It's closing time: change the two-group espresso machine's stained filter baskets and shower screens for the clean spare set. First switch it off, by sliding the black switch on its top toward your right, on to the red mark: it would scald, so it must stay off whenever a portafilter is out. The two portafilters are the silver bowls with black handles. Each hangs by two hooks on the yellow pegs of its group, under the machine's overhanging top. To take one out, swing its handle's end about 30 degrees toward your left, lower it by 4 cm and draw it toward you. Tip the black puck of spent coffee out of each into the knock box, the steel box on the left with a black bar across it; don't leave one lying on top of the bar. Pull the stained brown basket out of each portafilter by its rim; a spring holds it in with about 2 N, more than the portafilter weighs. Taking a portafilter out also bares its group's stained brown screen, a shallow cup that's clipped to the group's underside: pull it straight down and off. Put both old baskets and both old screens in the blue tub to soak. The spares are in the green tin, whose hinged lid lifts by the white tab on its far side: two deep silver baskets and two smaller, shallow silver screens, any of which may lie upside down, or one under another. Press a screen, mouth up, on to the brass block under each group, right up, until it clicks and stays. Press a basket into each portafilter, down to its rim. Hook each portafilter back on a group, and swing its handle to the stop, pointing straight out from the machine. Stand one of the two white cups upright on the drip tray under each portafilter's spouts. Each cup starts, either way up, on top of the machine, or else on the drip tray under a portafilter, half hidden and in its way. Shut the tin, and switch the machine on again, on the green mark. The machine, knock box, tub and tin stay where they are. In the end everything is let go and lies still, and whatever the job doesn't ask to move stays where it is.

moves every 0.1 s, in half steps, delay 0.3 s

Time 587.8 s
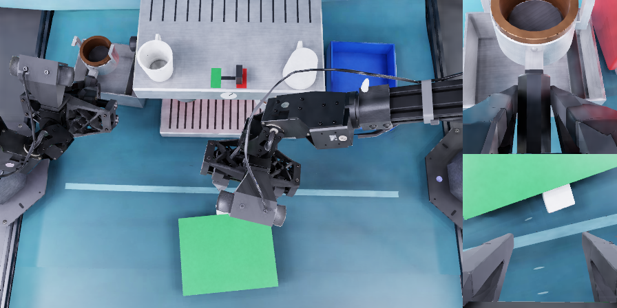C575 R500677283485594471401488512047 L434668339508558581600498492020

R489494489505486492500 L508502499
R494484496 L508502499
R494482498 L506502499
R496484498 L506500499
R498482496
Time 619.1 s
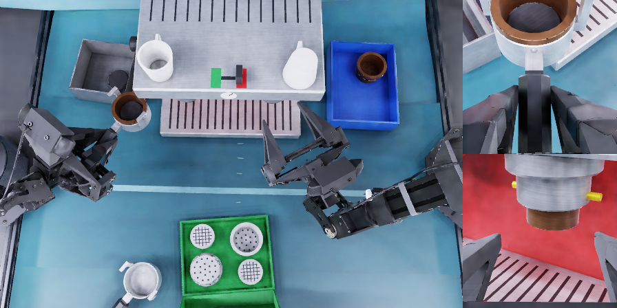C575 R520666319453486587588498547065 L445667315544557569585497448021

R504502504 L446508620499424508490
R504502502 L467508578499450508490
L485510535498476506490
L500512504498494506490
L502512498497498508490
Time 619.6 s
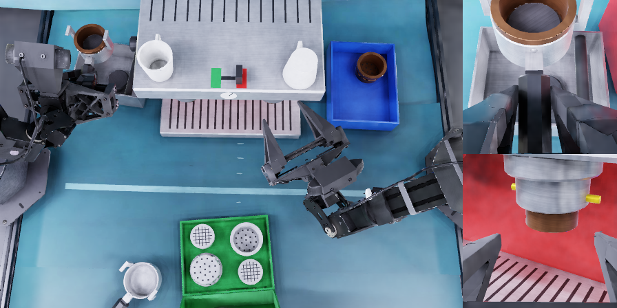C575 R520666320453486587588498547065 L433666342503557582600497498021

L502512496499498508490
L502512498499498506490
L500510498
L502506498
L502504498
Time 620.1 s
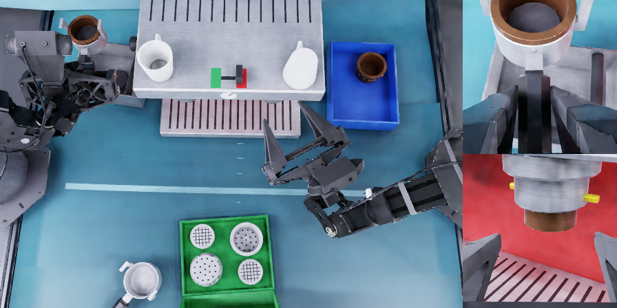C575 R521666320453486587588497547065 L433667343501558582600498501021

hold
hold
hold
R493500515 L494502499506512525490
R488498529498500502500 L486506501514524549490
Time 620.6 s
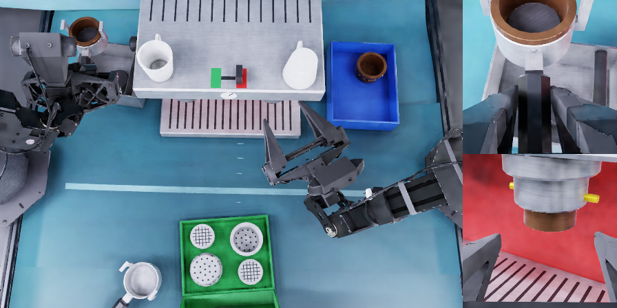C575 R521666320453486587588497547065 L433668343500558582600499501021

R483498541 L482508502519530566490
R478496544 L478512504520532570490
R474496542498500506500 L476512504522532572490
R473494540498500506500 L473512506522532572490
R478496524 L474512504522532572490
R485496511 L473512506522532570490
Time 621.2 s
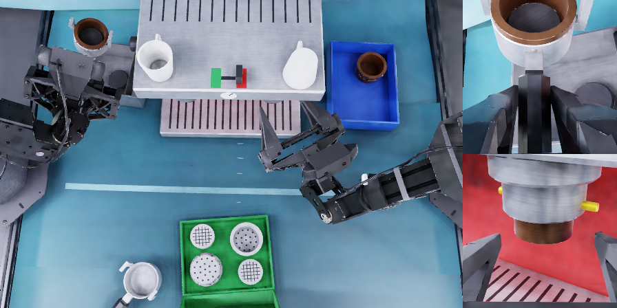C575 R518667328454487588589498546065 L431670343494546588589542483021

R490496499 L474510504520530570490
R490496497 L476508504520528572490
R492498497 L480502504518524574490
R492498497 L482498504516522576490
R494498498500498502460 L486492505512518575490
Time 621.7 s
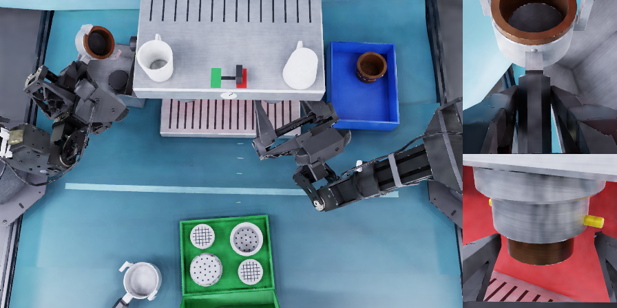C575 R517667331454487588589499546065 L428672343497531595554581475021

R496498498500498502460 L490490503512514575490
R498502500498500500460 L492488503512510577490
R500500500500500500460 L496486504512510575490
R500500500500500500460 L498484502512510573490
R500500500500500500460 L500484502510510573490
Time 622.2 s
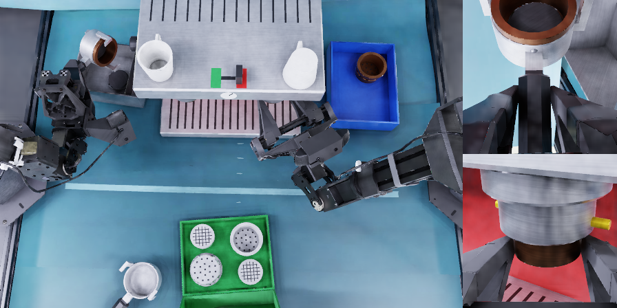C575 R516666331454487588588500547043 L427672344498520598495598480021

R500514500498500500490 L500486502510510573490
R500530500494500498490 L500486504510510573490
R500548498 L500484504512510573490
R500556498 L500484502512510573490
R498538496 L496488502508506547490
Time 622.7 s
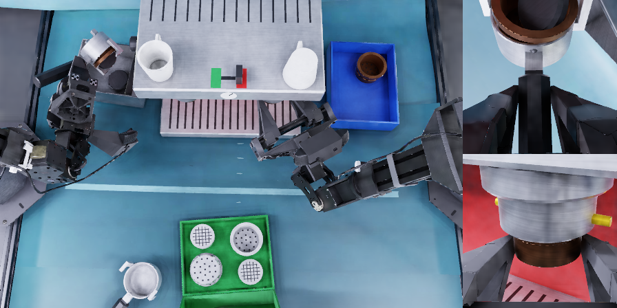C575 R516668331454487588588500547043 L428669344498512599439578490021

R498516496 L492494501504502520490
R513504467 L490496501
R529504438 L488498503
R541506419499496494490 L488498503
R547506422495492488490 L486498503
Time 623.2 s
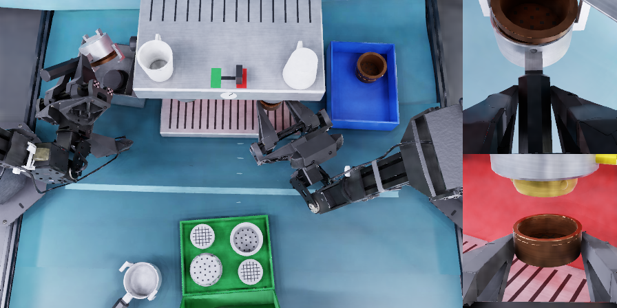C575 R516676331455490588589500546043 L429667345502506600414551498021

R548494452484486477490 L488498501
R544482476475482468490 L490498501
R540476497467476461490 L494500501
R538474507465472461490
R541478517465468463490
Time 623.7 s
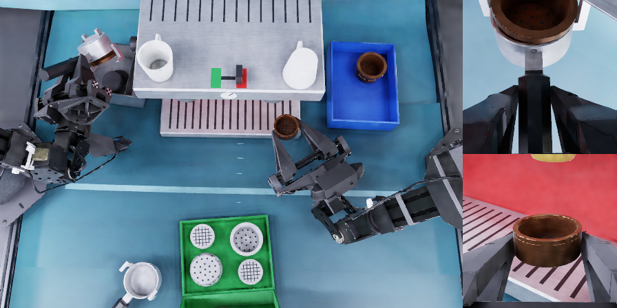C575 R523676317448499585585495552043 L428667345502506600414550498021

R544482530465466465490
R551490542467464463490
R552496549471462461490
R555502557477462462490
R557506557483462462490
